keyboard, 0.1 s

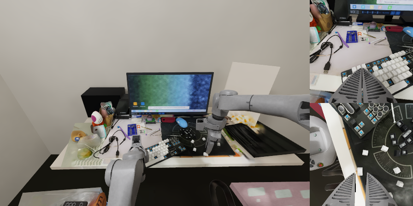R 314 617 514, 0 100 1, 27 -1 96, 30. L -92 600 484, -7 69 72, 100 0 10, 0. Base. Camera 668, 0 50 87, 100 1 0

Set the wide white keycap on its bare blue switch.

R> w1 L> d3 f1
